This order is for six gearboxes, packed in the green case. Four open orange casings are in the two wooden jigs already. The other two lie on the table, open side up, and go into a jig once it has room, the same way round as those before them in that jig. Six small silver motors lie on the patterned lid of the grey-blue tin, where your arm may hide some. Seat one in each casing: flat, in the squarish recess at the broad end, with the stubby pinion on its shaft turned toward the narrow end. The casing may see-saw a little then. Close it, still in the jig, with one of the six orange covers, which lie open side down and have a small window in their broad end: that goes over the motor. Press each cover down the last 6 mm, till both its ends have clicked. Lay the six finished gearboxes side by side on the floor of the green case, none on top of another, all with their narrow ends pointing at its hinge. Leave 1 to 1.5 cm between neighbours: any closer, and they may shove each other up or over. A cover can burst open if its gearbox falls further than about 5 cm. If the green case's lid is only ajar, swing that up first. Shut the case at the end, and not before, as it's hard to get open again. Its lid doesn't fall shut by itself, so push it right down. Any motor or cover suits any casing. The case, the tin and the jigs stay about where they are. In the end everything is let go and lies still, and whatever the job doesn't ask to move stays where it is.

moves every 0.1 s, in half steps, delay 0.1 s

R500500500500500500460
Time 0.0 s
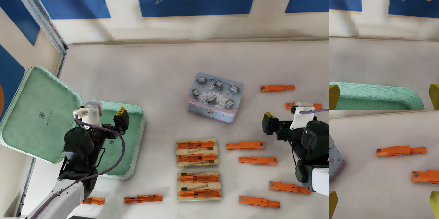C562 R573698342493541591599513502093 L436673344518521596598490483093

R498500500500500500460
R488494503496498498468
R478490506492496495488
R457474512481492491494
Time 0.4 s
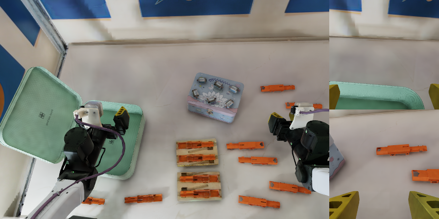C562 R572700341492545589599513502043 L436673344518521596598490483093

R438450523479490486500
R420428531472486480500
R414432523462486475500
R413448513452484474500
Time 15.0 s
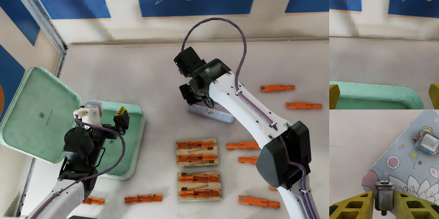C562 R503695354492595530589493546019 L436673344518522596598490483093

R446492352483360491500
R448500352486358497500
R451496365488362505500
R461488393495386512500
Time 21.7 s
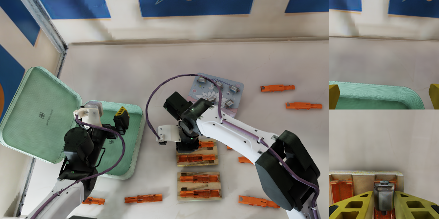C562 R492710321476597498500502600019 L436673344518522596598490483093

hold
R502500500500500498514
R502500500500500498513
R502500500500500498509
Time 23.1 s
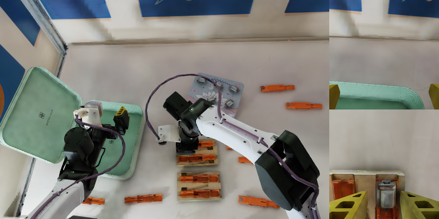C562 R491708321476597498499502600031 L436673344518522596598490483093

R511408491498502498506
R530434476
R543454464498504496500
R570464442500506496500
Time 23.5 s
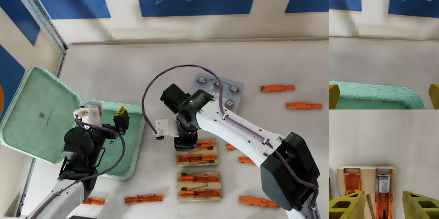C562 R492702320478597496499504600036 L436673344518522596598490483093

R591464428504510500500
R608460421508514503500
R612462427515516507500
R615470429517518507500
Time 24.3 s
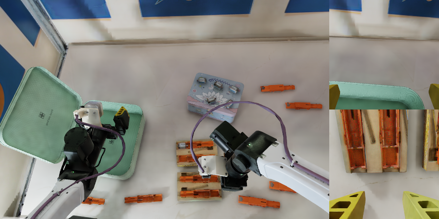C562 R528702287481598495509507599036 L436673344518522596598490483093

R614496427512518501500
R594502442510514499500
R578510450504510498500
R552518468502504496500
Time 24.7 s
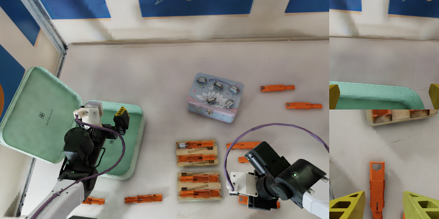C562 R542702277478598502517502598036 L436673344518522596598490483093

R534524479
R521516488
R516506497
R510498503508502501500
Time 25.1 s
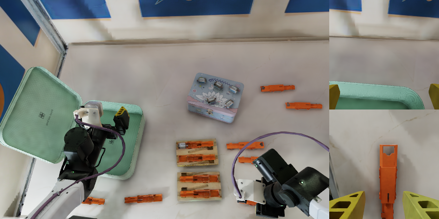C562 R546705274480598499517504598036 L436673344518522596598490483093

R508496505508502501500
R508496505508502501500
R508496505508502501500
R508496505508502499500
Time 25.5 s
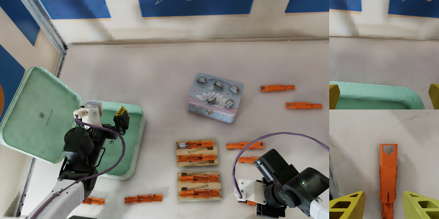C562 R546705274479598501518502598036 L436673344518522596598490483093

R506498504
R504500502
hold
hold
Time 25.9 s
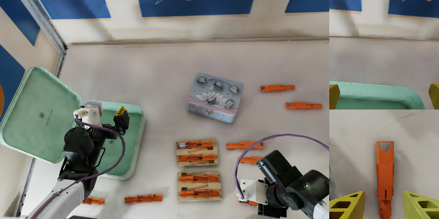C562 R547705274480598503518501598037 L436673344518522596598490483093

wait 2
R500504500
R500508502
R504518502500498500500
R506526504
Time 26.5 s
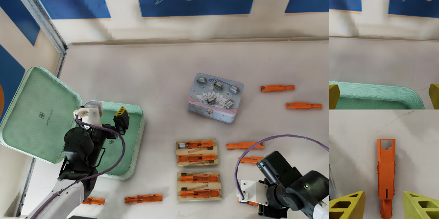C562 R548706274481598503518501598037 L436673344518522596598490483093

R504530504
R500530506
R498528506
R496526506
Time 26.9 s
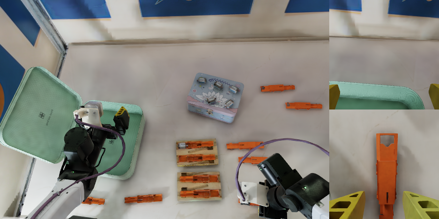C562 R549710274481598503518500598037 L436673344518522596598490483093

R496518504
R496510504
R498506502
R498506500
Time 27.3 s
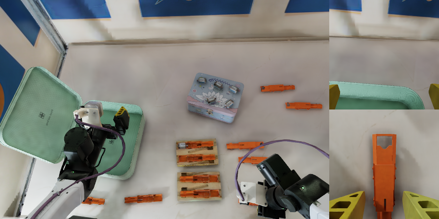C562 R548712275480598504518499598037 L436673344518522596598490483093

R500506498
R500506498
R500506496
hold
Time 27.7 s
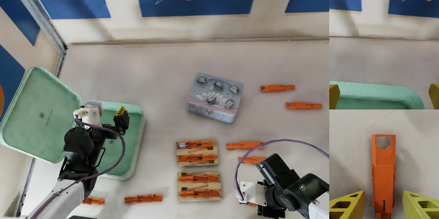C562 R548712275481598503518500598037 L436673344518522596598490483093

hold
hold
hold
R500500498498500500473
R500500498498500500472
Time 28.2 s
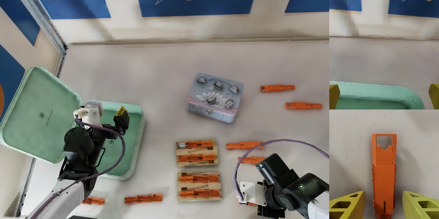C562 R548713275481598503518500598024 L436673344518522596598490483093

R498500500498500502485
R498498500500500502492
R498498500500500502492
R498500500500500500492
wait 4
R500486500
R500472500
R496448502
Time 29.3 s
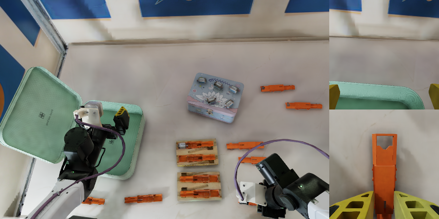C562 R548713275481598503518501598018 L436673344518522596598490483093

R494426504
R483434517500498502490
R476454522
R449472544496494500490
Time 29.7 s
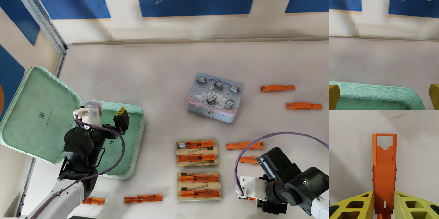C562 R546704279480598505518499598018 L436673344518522596598490483093

R425480564496490498490
R397474597500490502490
R381472616506490505490
R374470627509490507490
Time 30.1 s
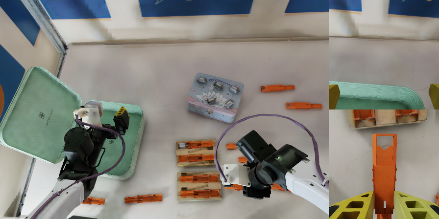C562 R534703290483599498510504599018 L436673344518522596598490483093

R374472625506490505490
R379474618504490504490
R384476608502490502490
R408480582498490500490
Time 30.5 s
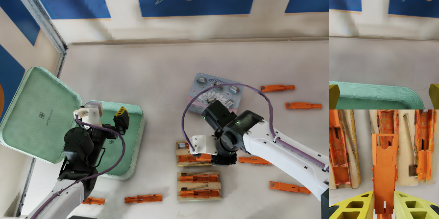C562 R513701313479598502506499600018 L436673344518522596598490483093

R427484560496488498490
R458494527494490496490
R474504506492492495490
R491518489492494495490
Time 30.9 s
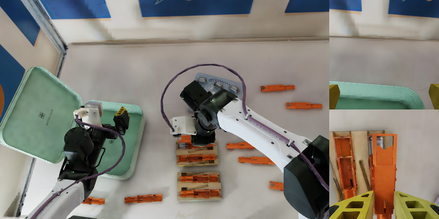C562 R503700323479598502502498600018 L436673344518522596598490483093

R493526487494494496490
R495528488496496498490
R495532488496496498490
R493526491
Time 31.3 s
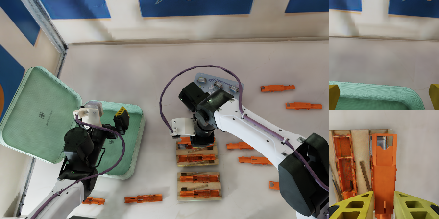C562 R504703322480598500502500600018 L436673344518522596598490483093

R489518493
R490512495
R491510493
R491510491
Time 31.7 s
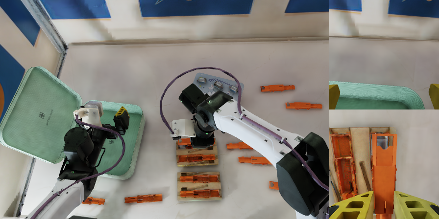C562 R504704322480598500502500600018 L436673344518522596598490483093

R491512491
R493510493
R496506494
hold
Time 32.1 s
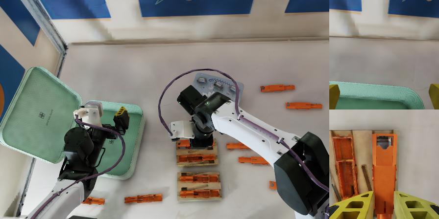C562 R503705322481598499501501600018 L436673344518522596598490483093

hold
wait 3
R500502500
R502502502502498502490
R502506502
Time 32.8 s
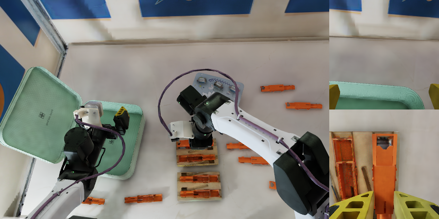C562 R503706322480598499500501600018 L436673344518522596598490483093

R502510502
R500506504
R500506504
R502508504
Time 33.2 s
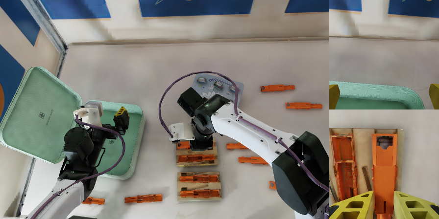C562 R503708321480598499499501600018 L436673344518522596598490483093

R502510504
R506516500498502496490
R511522493496502494490
R519536488493502489490
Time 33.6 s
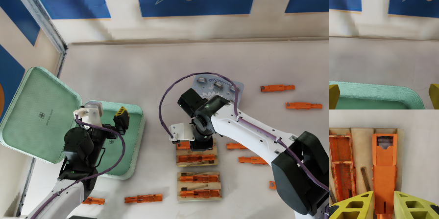C562 R503708321480598499499501600018 L436673344518522596598490483093

R527552482489502485490
R532562477486502481490
R538566473484502479490
R538564473484502479490
R538566473484502479490
R538566473484502479490
R540566473484502479490
R536562473484502479490
R534560475486502481490
R523540484491502487490
R512522495496502494490
R506514500498502496490
R500506504500502500490
R500506504
R502506502
R502506502
R502506502
R502506502
R502506502
R502506502
R502506502
R502504502
R502500502
R502500502500502500514
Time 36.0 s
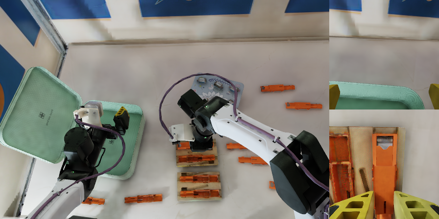C562 R503709321480598499499501600018 L436673344518522596598490483093

R502500502500502500514
R500500502500502500512
hold
hold
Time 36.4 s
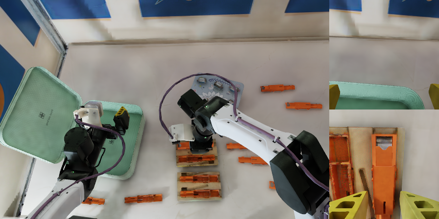C562 R503709321480598499499501600031 L436673344518522596598490483093

hold
R502498502
hold
R504484500498500498500
R506472498
R508442495 L502500500500500500460
R506416498498502498500 L502500500498500502460
R512414505498504498508 L516506495493504511460
R519424511500508498508 L529512490485506519479
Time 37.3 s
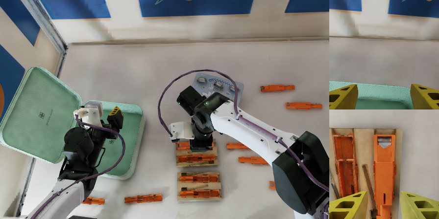C562 R502702322480598499499501600035 L436674344519523596598491483045

R547442532500518496505 L563520481471516542488
R567448557502528496500 L582518475463522559500
R594444597506544498500 L605530463450536578500
R608448620508552497500 L610556451439544591500
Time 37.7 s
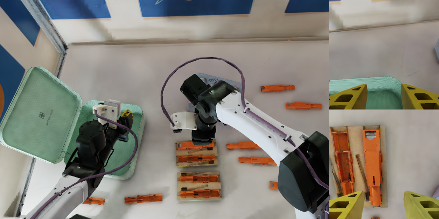C562 R508695330479598502509500600039 L452674341527539588595507468034

R617458627506558498500 L613586439428560600500
R619466627506558496500 L611606429420570605500
R616468617506556498500 L608606419420584597500
R611466611506554498500 L609596413421596587500
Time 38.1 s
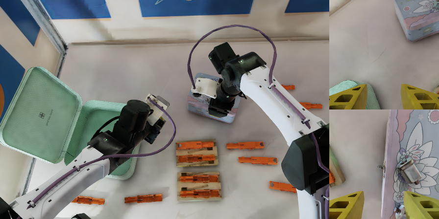C562 R524690352478597513537496593039 L478682337528575560568529432034

R591474585504546498500 L601586410423600568500
R573484562502538498500 L597578404424602552500
R550506526496524494500 L567568406433586538500
R535516511493516493500 L545556412442572525500
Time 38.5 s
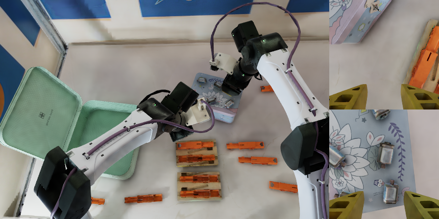C562 R535687365479596520554495584039 L499692331524594523522518404034

R522512502495510492500 L514550425457548517500
R520502502499508492500 L499544440467530513500
R518492503502508494500 L490532453477518510500
R518492503502508494500 L491524461481512508500
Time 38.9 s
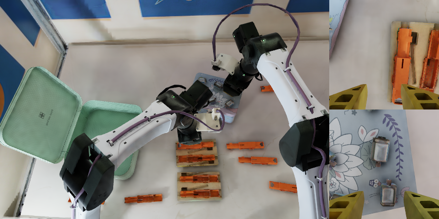C562 R535690365480596517555497583039 L502697326522597508505507400034

R518492503502506494500 L491520465483510507500
R518492503502506494500 L491520467483508507500
R516492503502506494500 L489520467483506507500
R512492501502504496500 L489520467483506507500
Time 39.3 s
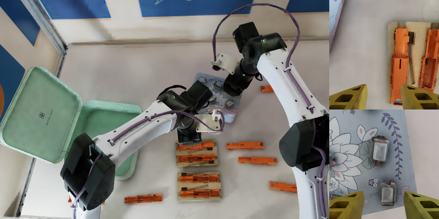C562 R536690365481597517557497582039 L502697326522597507503506400034

R508490501 L490518471485506507500
R504490504 L492512479489504507500
R504490502 L495504486494502504500
R502492504 L500498494
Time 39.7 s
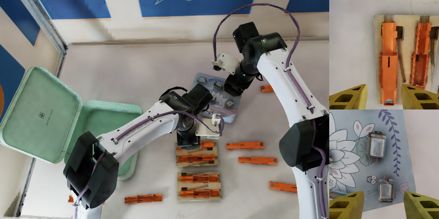C562 R537690365483597518557495582039 L500700322518598499500499400034

R502496502 L502494502
R502496500 L502494504
L502494506
L500496504
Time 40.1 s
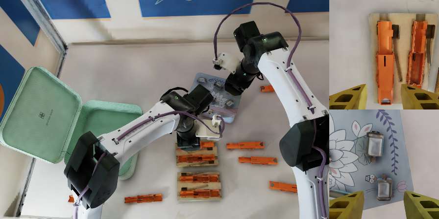C562 R537689365483597518558495582039 L501700322518598499500499400034

L500496504
L500498504
L500498504
L500498504
L500498504
L500498504
L500498504
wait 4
R500496500
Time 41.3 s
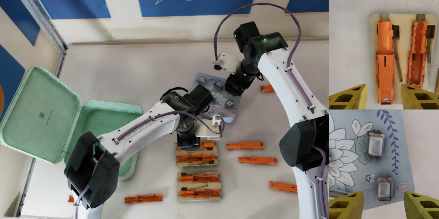C562 R537690365483597517558496582039 L501700322518598499500499400033

R500496500
R502500500 L502500502
R506502502 L502502502
R506506502 L504512500
R504506506 L508522499
R501504508506498500500 L508528497
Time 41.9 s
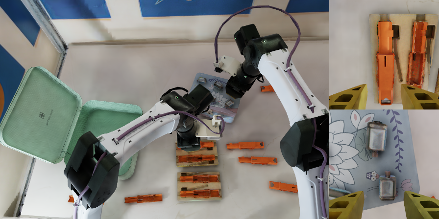C562 R539693363484598514558498581039 L501700322519598500500500400034

R497502512508498501500 L506536496
R497500514510498501500 L501542492
R497502512508498501500 L497550488
R497500512508498501500 L495552486494500504500
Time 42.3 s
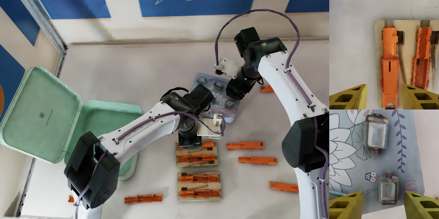C562 R539695363484598514558498581039 L502701323521598501500502400033

R495498512508498501500 L495552486494500504500
R497494510508498501500 L495546488494500504500
R497490510508498501500 L497540488494500504500
R497488510506498502500 L495534488494500504500
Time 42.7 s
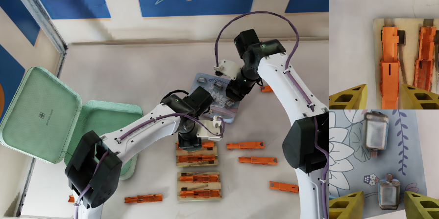C562 R539696363484597515558497581039 L502703323521598502500502400033

R497490510506498502500 L495534486494500504500
R497490510506498502500 L495532486494500504500
R497490510506498502500 L493532485494500504500
R497490508 L495528486494500504500
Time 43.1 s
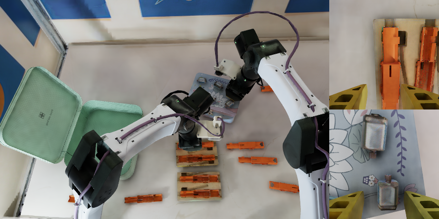C562 R539696364483597516558497581039 L502705323520598501500501400033

R498492506 L497518490
R498492504 L502508496
R498494502
R500494502
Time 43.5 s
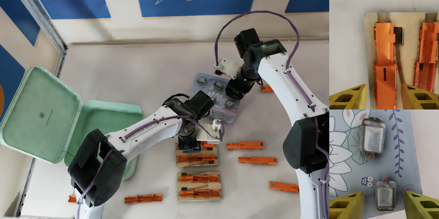C562 R539696364483597517558496582039 L502707322519598500499500400033

R500496502
hold
hold
hold
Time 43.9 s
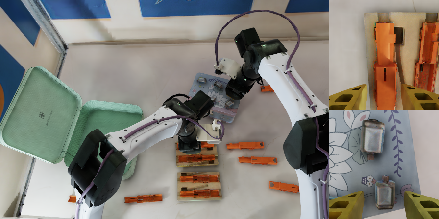C562 R539695364483597518558495582039 L502708321519598500500500400033

L500498498500500500475
L500498498500500500475
L500498498500500500488
L500498500500500500492
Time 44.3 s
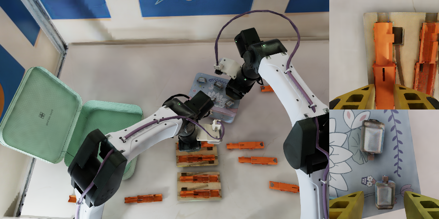C562 R539695364483597518558495582039 L502708321519598499500499400018

L500498500500500500492
L500498500500500500492
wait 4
R500500500500500500475 L500486498
R498500500500500500475 L498476498
R498500500500500500486 L500466498
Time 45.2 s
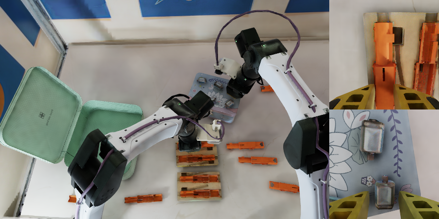C562 R539695364483597518558495582019 L502708321519598499500499400018

R500500500500500500495 L498454498
R498500500500500500495 L498426496498500500490
R500500500500500500495 L496400498
R500482500500500500505 L492396499498494500490
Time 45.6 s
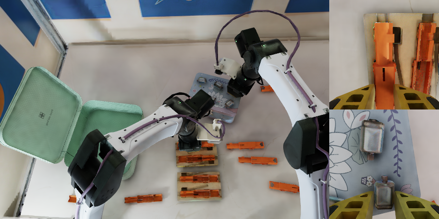C562 R539695364483597518558495582019 L502703322518598499500499400018

R498466500 L485408493498490502490
R500450496502500500500 L465428495493466507490
R501454482 L450438502491444507490
R496480452488494499500 L429442516491408511490
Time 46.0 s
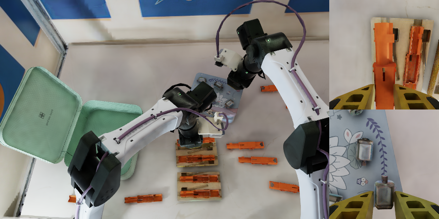C562 R538685368481595525558490581019 L501697320515599496511494401018

R491490433486490499500 L414440527491382515490
R480506397482482499500 L397440538493358519490
R468504376484476503500 L387442539494346521490
R448512358489468507500 L387442539498340522490
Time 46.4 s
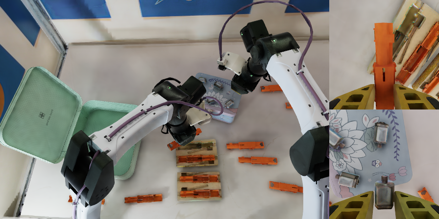C562 R539683355483597518554494584019 L490694324510599495565490425018

R436518357495464512500 L387440537502338522490
R430534353497462518500 L384440535506336524490
R430544355500462520500 L384440535510336523490
R428552351500462522500 L383442538516336525490
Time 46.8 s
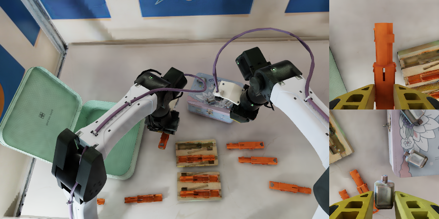C562 R533685330477597512539498592019 L475692330501600496600498494018

R428550349500462522500 L382444536518336525490
R426550347502462524500 L382448534522338524490
R427548345502464524500 L382452534526340524490
R432548349500466524500 L390454529528356524490
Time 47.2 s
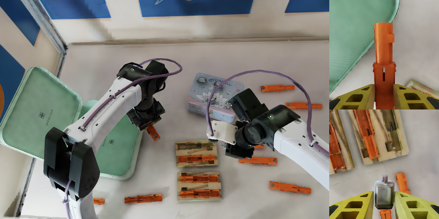C562 R525692305468594509520497598019 L461690336493600499575506566018

R436546355498470522500 L400456524526370524490
R447542384495478518500 L419460513522404520490
R456540407493484517500 L436462505517432517490
R469538444493494513500 L452462502513460515490
